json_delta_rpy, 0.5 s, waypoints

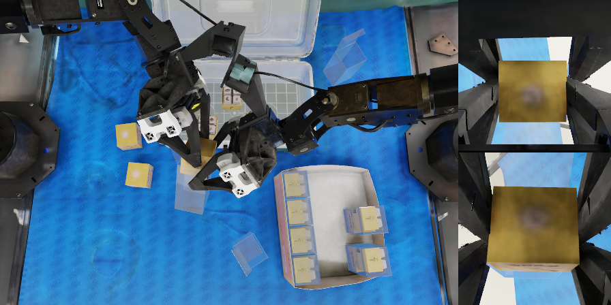R -67 49 200, -32 82 -47, 70 -13 -70, 51. L -36 54 224, -70 -37 -61, -69 16 71, 39. Camera -138 10 678, 20 0 -98, 1 -100 0

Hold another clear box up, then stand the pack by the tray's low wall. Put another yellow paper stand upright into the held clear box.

{"right": {"position": {"x": 0.2, "y": 0.0, "z": -0.1}, "rotation": {"roll": 0.0, "pitch": -0.1, "yaw": 0.0}, "grip": 0.64}, "left": {"position": {"x": -1.6, "y": 3.1, "z": 2.1}, "rotation": {"roll": -0.3, "pitch": -0.2, "yaw": -0.1}, "grip": 1.00}}
